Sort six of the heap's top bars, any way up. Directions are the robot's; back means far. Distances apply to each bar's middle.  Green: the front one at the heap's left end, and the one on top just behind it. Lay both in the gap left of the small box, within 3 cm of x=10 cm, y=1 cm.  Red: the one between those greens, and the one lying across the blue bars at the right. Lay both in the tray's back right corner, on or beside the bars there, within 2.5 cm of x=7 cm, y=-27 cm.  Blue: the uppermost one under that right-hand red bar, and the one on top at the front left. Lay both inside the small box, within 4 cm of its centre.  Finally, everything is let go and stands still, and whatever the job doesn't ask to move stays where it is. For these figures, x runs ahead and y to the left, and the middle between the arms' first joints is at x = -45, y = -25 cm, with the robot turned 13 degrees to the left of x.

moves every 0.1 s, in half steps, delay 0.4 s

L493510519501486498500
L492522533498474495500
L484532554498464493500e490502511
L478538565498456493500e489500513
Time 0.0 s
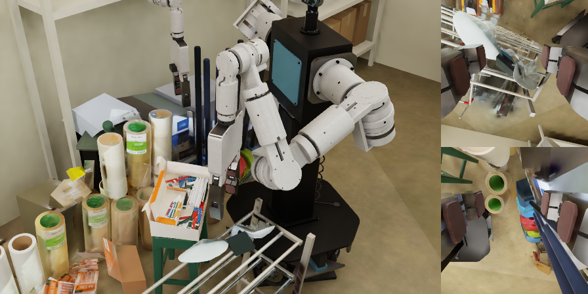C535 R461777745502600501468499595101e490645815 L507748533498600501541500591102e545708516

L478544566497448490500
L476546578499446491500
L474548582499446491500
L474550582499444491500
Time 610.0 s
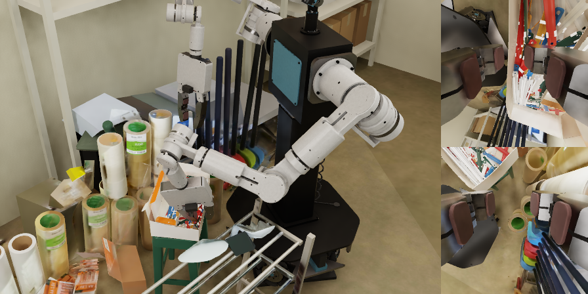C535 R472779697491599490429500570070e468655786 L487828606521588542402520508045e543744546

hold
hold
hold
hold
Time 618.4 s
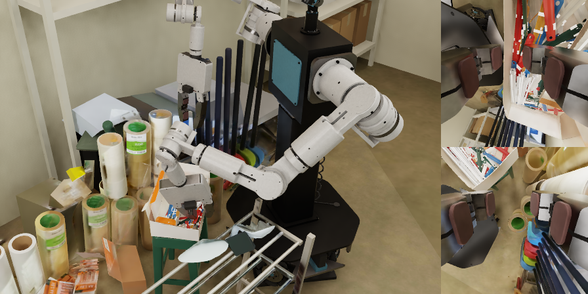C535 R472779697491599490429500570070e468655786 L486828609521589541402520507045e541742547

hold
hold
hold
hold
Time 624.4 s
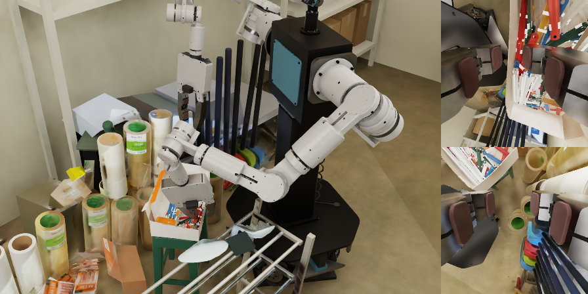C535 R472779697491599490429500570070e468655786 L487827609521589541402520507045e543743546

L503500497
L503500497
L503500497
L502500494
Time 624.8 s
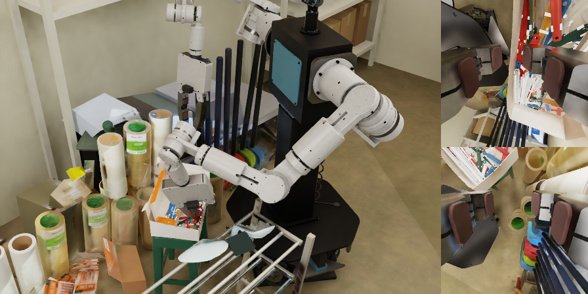C535 R472779697491599490429500570071e468655786 L488827609521589541402520507045e543744545

L502500494
hold
hold
L501500498
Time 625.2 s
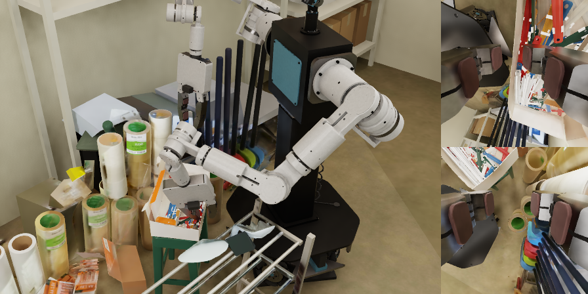C535 R472779697491599490429500570070e468655786 L489827608521589541402520507045e544744544

L500500494
L500500494
L499500496
L499500496
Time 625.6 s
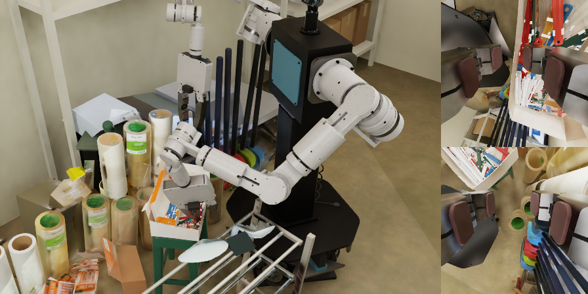C535 R472779697491599490429500570070e468655786 L489828607521589541402520507045e544744544

L499500496
L499500496
L499500496
L499502496
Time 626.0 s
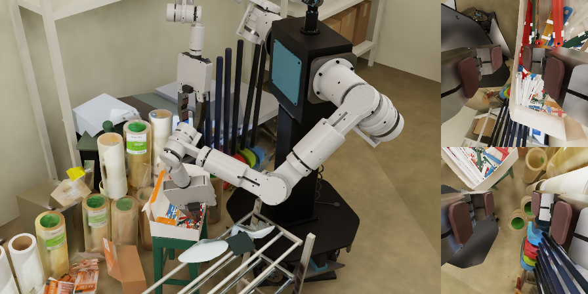C535 R472779697491599490429500570071e468655786 L489827607521589541402520508045e544744543

hold
L499500497
L500500500
hold
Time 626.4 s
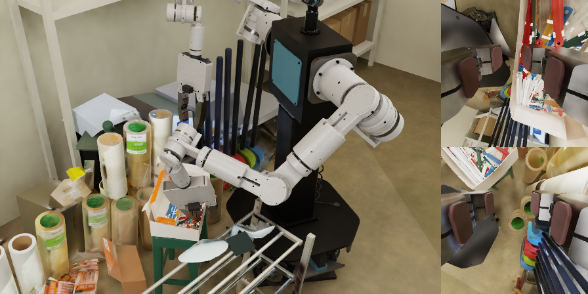C535 R472779697491599490429500570070e468655786 L489827606521588541402520508045e544744543

hold
hold
hold
hold
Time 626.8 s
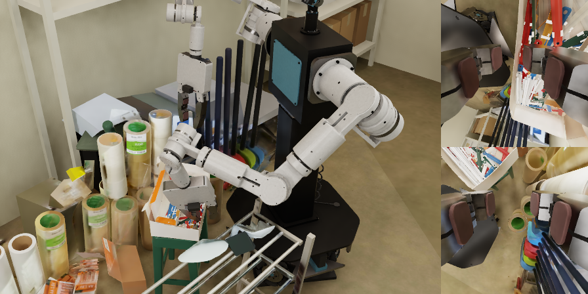C535 R472779697491599490429500570070e468655786 L489827606521588541402520508045e544744543

hold
hold
hold
hold
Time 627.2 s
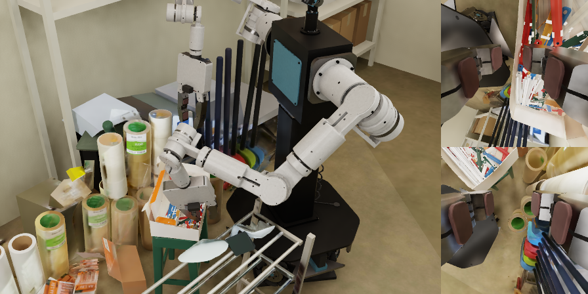C535 R472779697491599490429500570071e468655786 L489827606521588541402520508045e544744543

hold
hold
hold
hold
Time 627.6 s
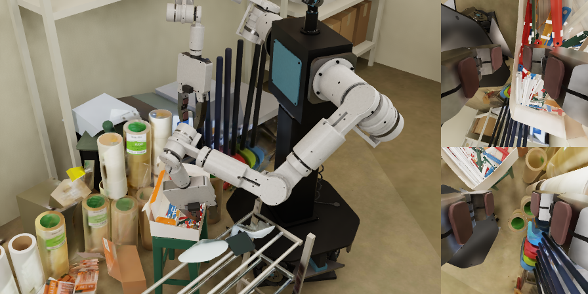C535 R472779697491599490429500570070e468655786 L489827606521588541402520508045e544744543

hold
hold
hold
hold
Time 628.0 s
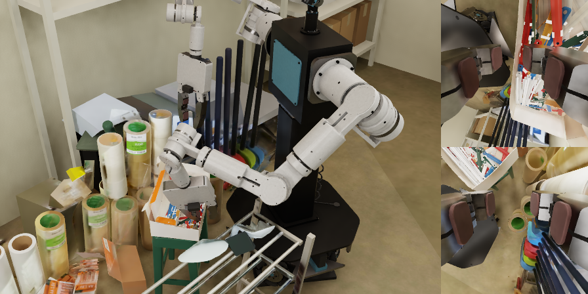C535 R472779697491599490429500570070e468655786 L489827606521588541402520508045e544744543

hold
hold
hold
hold
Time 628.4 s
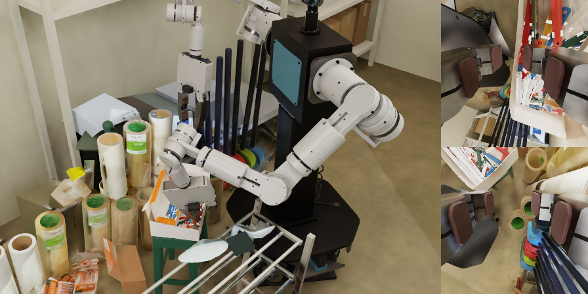C535 R472779697491599490429500570071e468655786 L489827606521588541402520508045e544744543

hold
hold
hold
hold
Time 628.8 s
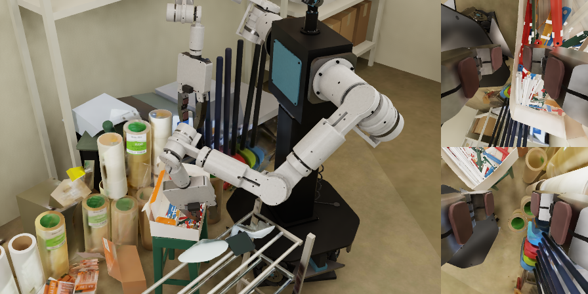C535 R472779697491599490429500570070e468655786 L489827606521588541402520508045e544744543

hold
hold
hold
hold
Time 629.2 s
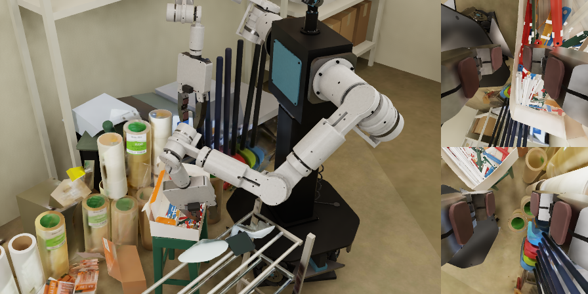C535 R472779697491599490429500570070e468655786 L489827606521588541402520508045e544744543

hold
hold
hold
hold
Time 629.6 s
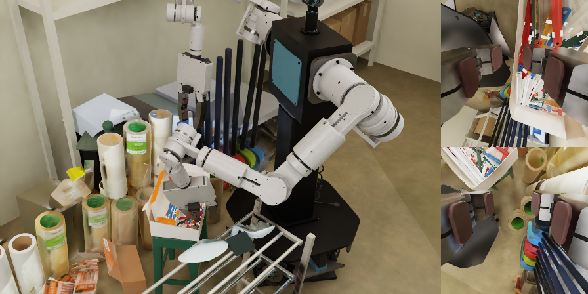C535 R472779697491599490429500570071e468655786 L489827606521588541402520508045e544744543

hold
hold
hold
hold
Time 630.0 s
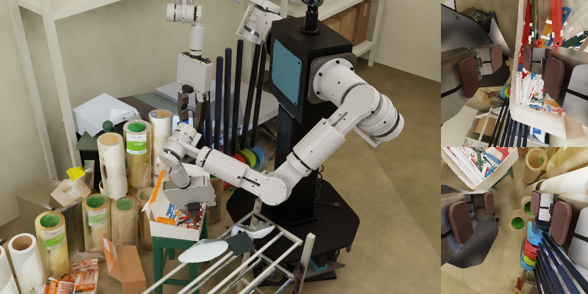C535 R472779697491599490429500570070e468655786 L489827606521588541402520508045e544744543

hold
hold
hold
hold
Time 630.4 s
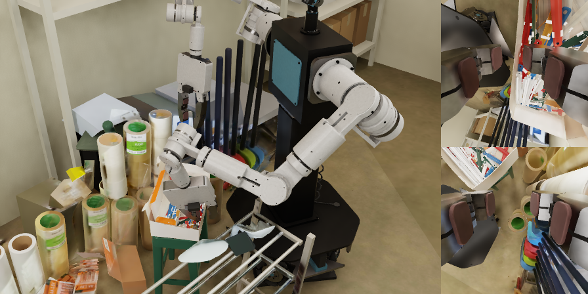C535 R472779697491599490429500570070e468655786 L489827606521588541402520508045e544744543

hold
hold
hold
hold
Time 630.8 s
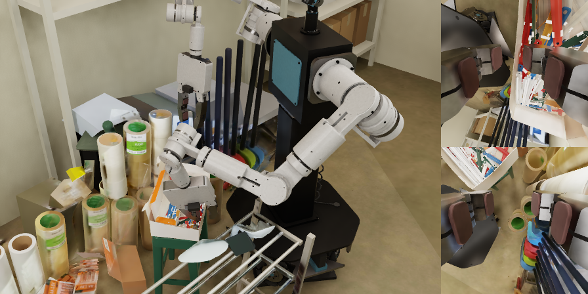C535 R472779697491599490429500570071e468655786 L489827606521588541402520508045e544744543

hold
hold
hold
hold
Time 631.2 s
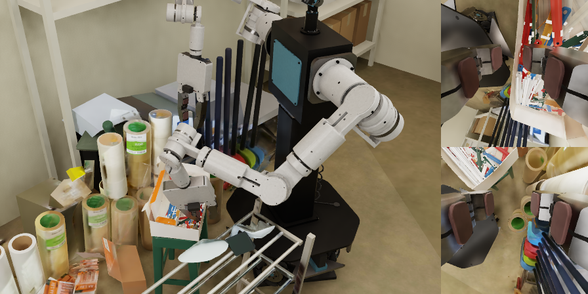C535 R472779697491599490429500570070e468655786 L489827606521588541402520508045e544744543

hold
hold
L502500507
L504500512
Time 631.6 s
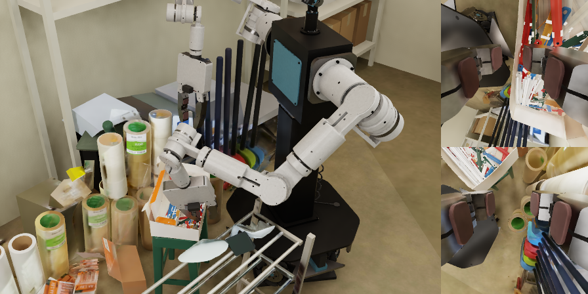C535 R472779697491599490429500570070e468655786 L489827606521588541402520508045e544744543

L505496510
L506494507
L503496503
hold
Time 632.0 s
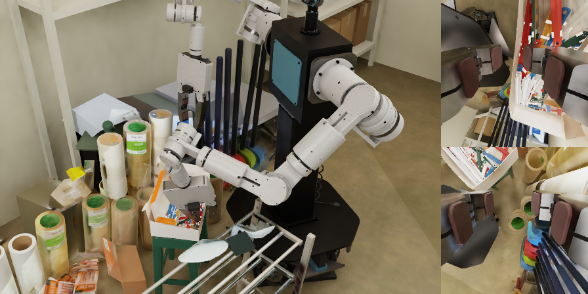C535 R472779697491599490429500570071e468655786 L489827606521589541402520508045e544744543

hold
hold
hold
hold
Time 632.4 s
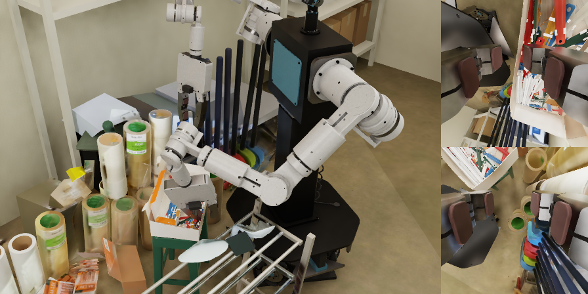C535 R472779697491599490429500570070e468655786 L490827607521589541402520507045e544744543

hold
L501500498
L499500496
L500500494
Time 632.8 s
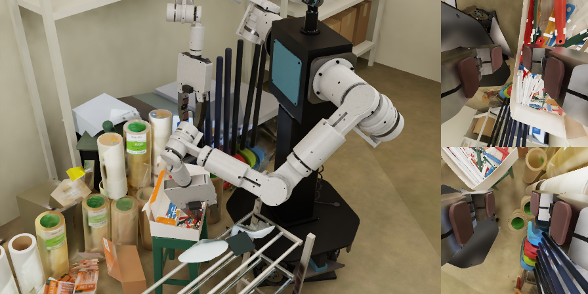C535 R472779697491599490429500570070e468655786 L490827607521589541402520507045e544744543

L500500494
L499500496
L499500496
L499500496
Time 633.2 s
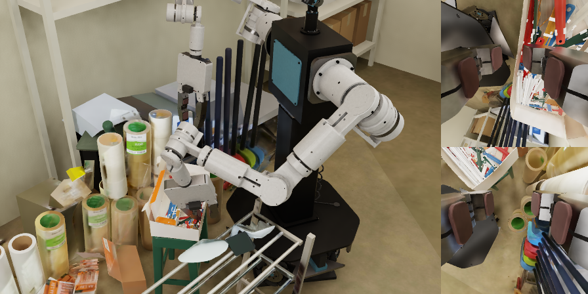C535 R472779697491599490429500570071e468655786 L490827607521589541402520507045e544744543

L499500496
L500500494
L500500494
L499500496
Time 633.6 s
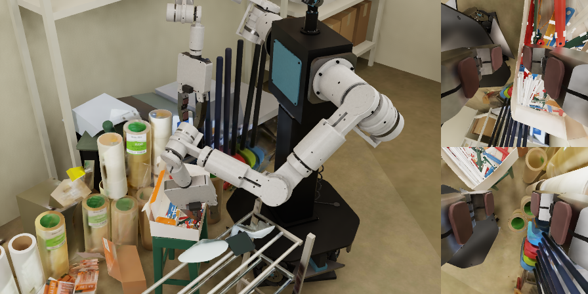C535 R472779697491599490429500570070e468655786 L490827606521589541402520508045e545744543

L500500500
L500500500
hold
hold
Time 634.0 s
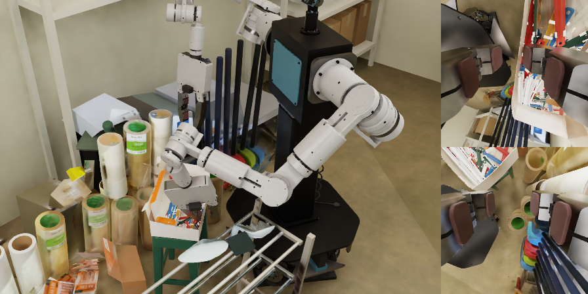C535 R472779697491599490429500570070e468655786 L490826606521588542402520509045e545744542

hold
hold
hold
hold
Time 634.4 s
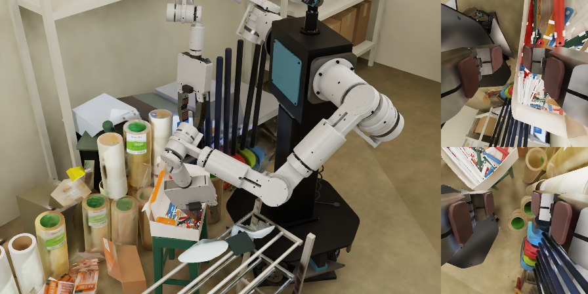C535 R472779697491599490429500570071e468655786 L490826606521588542402520508045e545744542

hold
hold
hold
hold
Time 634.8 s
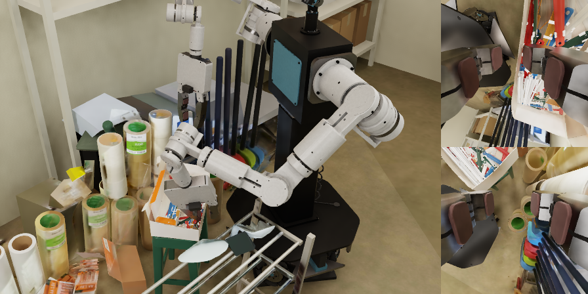C535 R472779697491599490429500570070e468655786 L490826606521588542402520508045e545744542

hold
hold
hold
hold
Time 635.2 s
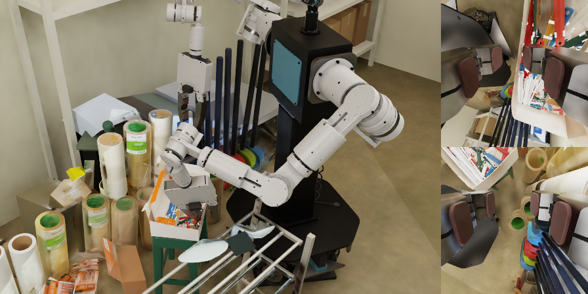C535 R472779697491599490429500570070e468655786 L490826606521588542402520508045e545744542

hold
hold
hold
hold
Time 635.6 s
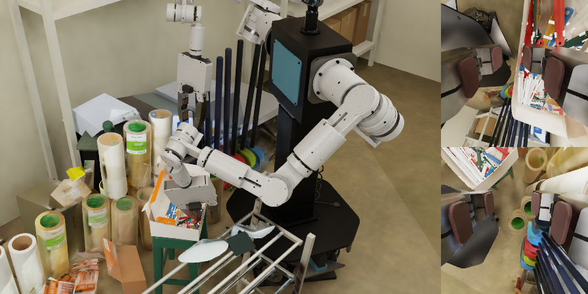C535 R472779697491599490429500570071e468655786 L490826606521588542402520508045e545744542

hold
hold
hold
hold
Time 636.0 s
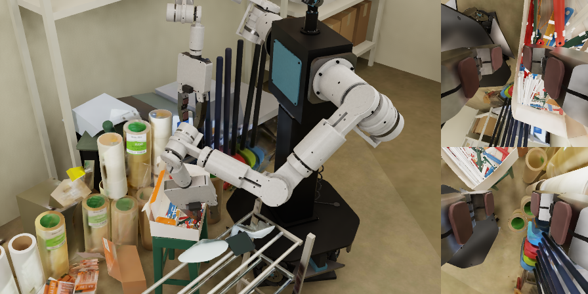C535 R472779697491599490429500570070e468655786 L490826606521588542402520508045e545744542

hold
hold
hold
hold
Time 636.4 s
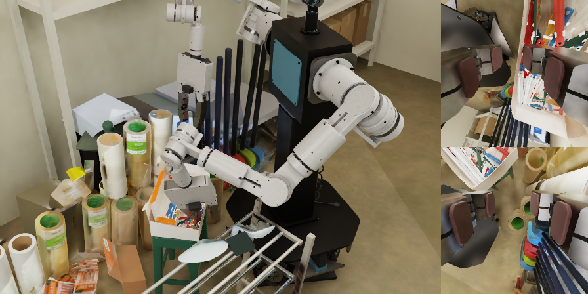C535 R472779697491599490429500570070e468655786 L490826606521588542402520508045e545744542

hold
hold
hold
hold
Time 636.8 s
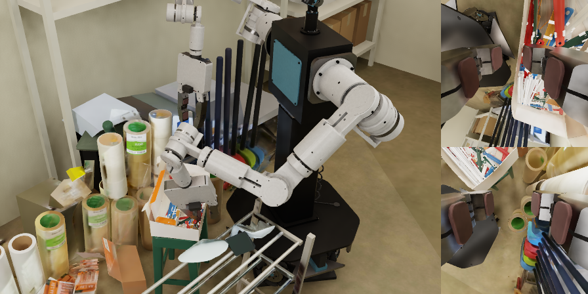C535 R472779697491599490429500570072e468655786 L490826606521588542402520508045e545744542

hold
hold
hold
hold
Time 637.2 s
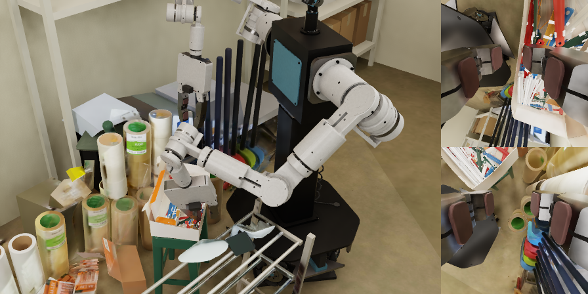C535 R472779697491599490429500570070e468655786 L490826606521588542402520508045e545744542

hold
hold
hold
hold
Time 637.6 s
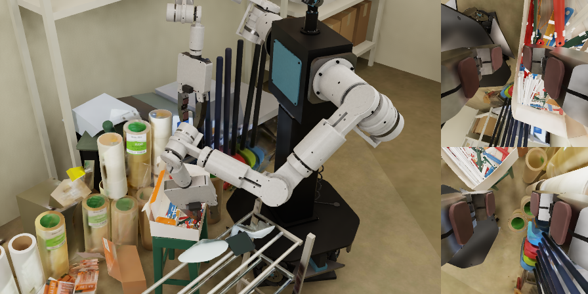C535 R472779697491599490429500570070e468655786 L490826606521588542402520508045e545744542

hold
hold
hold
hold
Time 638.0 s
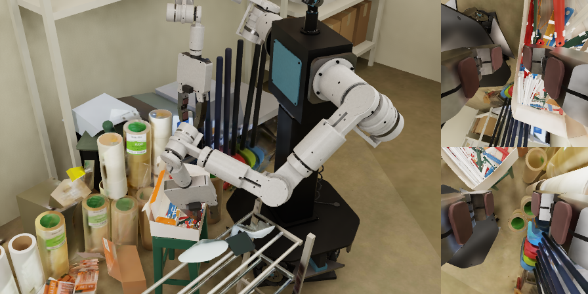C535 R472779697491599490429500570071e468655786 L490826606521588542402520508045e545744542

hold
hold
hold
hold
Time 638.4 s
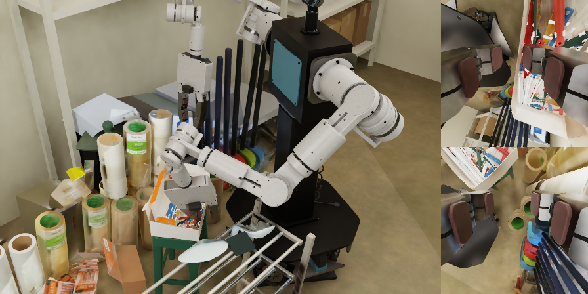C535 R472779697491599490429500570070e468655786 L490826606521588542402520508045e545744542

hold
hold
hold
hold
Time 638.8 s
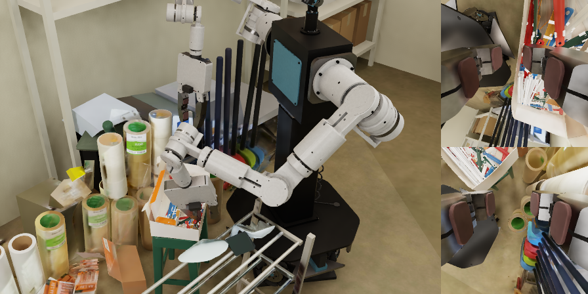C535 R472779697491599490429500570070e468655786 L490826606521588542402520508045e545744542

hold
hold
L496500501
L493500502
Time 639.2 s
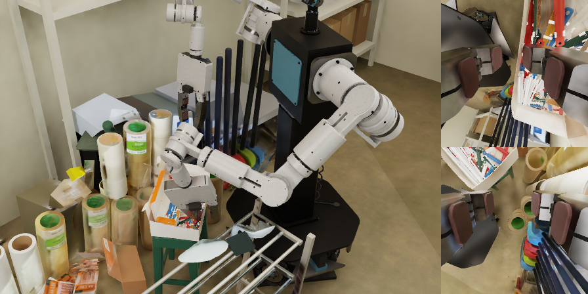C535 R472779697491599490429500570071e468655786 L490826606521588542402520508045e545744542

L495500507
L500502511
L502500513
L501498515
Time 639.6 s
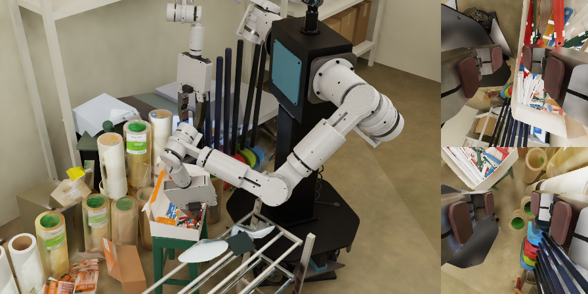C535 R472779697491599490429500570070e468655786 L489826606521588542402520508045e544744543

L502494511
L504488506
L503492492
L502496484
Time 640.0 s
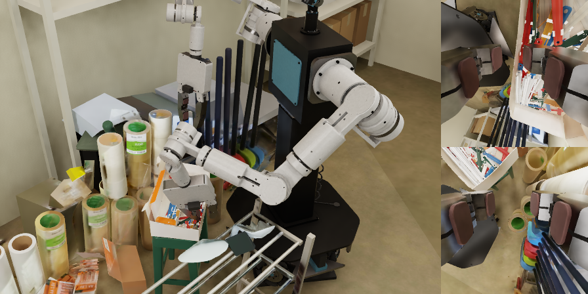C535 R472779697491599490429500570070e468655786 L489826607521589541402520507045e544744543

L501500479
L499500478
L498500487
hold
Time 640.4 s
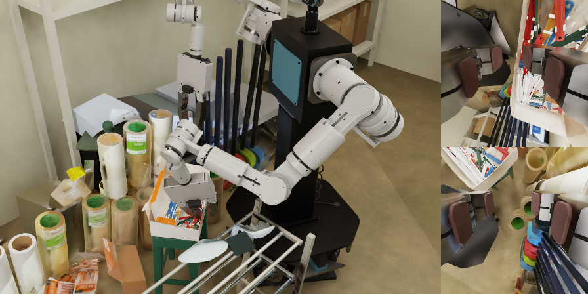C535 R472779697491599490429500570071e468655786 L490825607521589541402520507045e544744543

hold
hold
hold
hold
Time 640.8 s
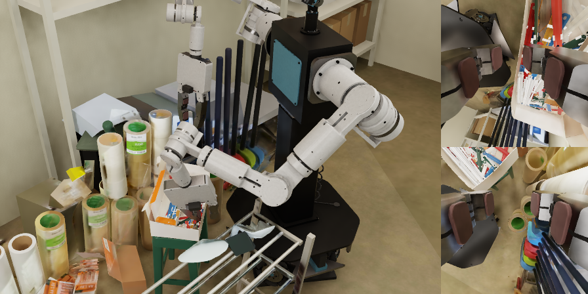C535 R472779697491599490429500570070e468655786 L490825604521589541402520508045e545744542

hold
L499502502
L497504501
L497504501
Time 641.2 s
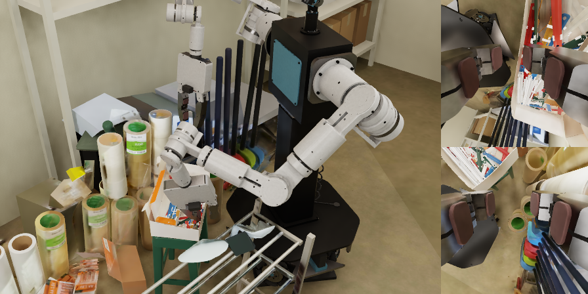C535 R472779697491599490429500570070e468655786 L490825604521589541402520508045e544744542

L499502502
L497502501
L496502501
L496502501
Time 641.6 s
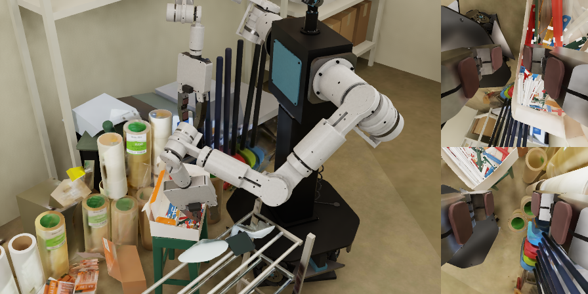C535 R472779697491599490429500570072e468655786 L490826604522589541402520508045e544744542

L496502501
L496502501
hold
L497500501
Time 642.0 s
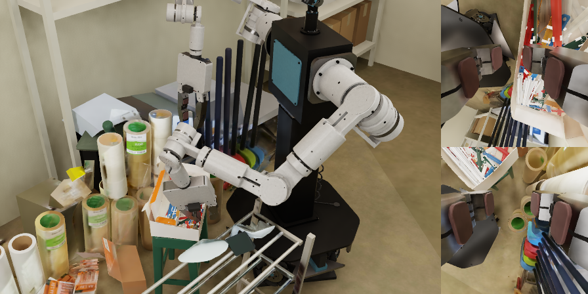C535 R472779697491599490429500570070e468655786 L489826604522589541402521508045e544743542

L496500501
L496502501
L496502501
L496502501
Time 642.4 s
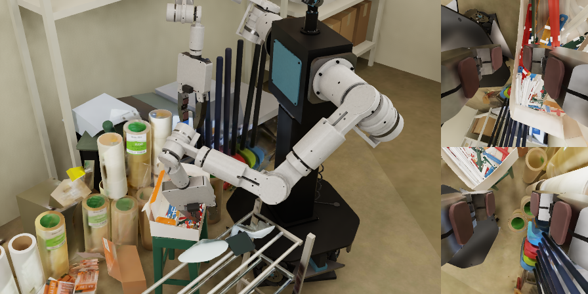C535 R472779697491599490429500570070e468655786 L489826604522589541402521508045e543743543

L500500500
L500500500
hold
hold
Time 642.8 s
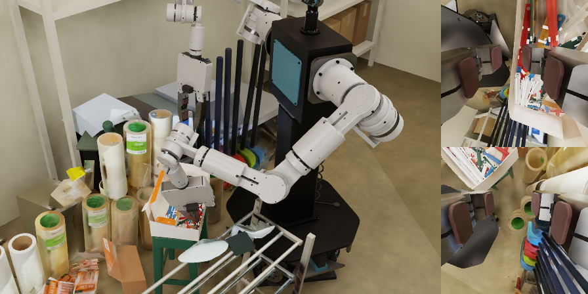C535 R472779697491599490429500570071e468655786 L488826604522589541402521508044e543742543

hold
hold
hold
hold
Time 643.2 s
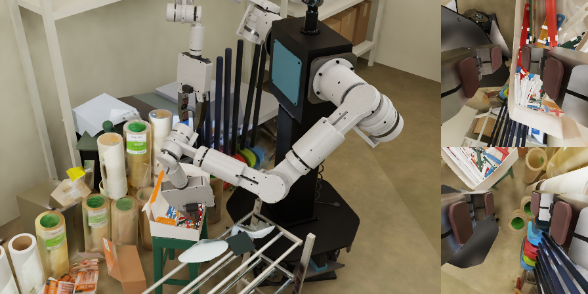C535 R472779697491599490429500570070e468655786 L488826604522589541402521508044e543742543

hold
hold
hold
hold
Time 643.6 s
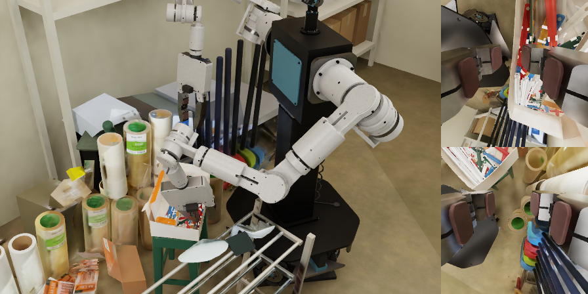C535 R472779697491599490429500570070e468655786 L488826604522589541402521508044e543742543

hold
hold
hold
hold
